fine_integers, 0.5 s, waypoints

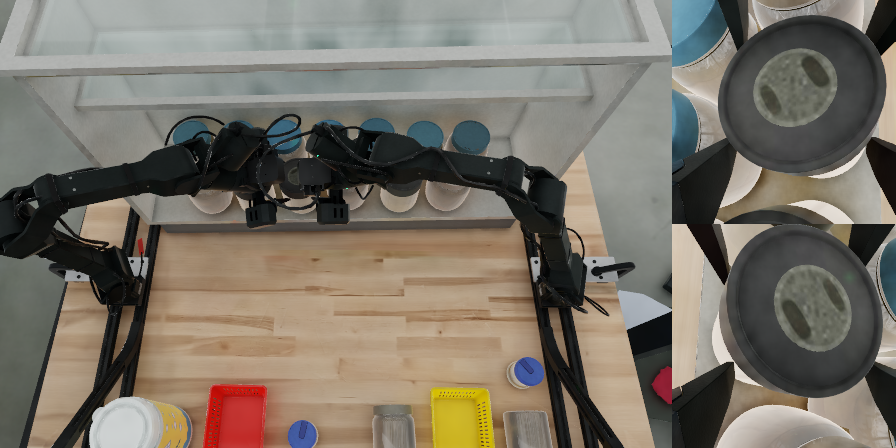R 188 44 196, 33 53 -78, 92 2 40, 71. L 183 113 194, 32 -60 -73, -94 -13 -31, 70. Camera -300 -21 1051, 41 3 -91, 1 -100 -2
18802,4442,19571,-18914,-21640,-9908,7059,18307,11250,19428,19524,-19160,10277,7013

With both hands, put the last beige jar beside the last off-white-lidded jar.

18388,4794,19593,-18721,-21697,-9981,6950,18289,11026,19656,19329,-19201,10477,6828
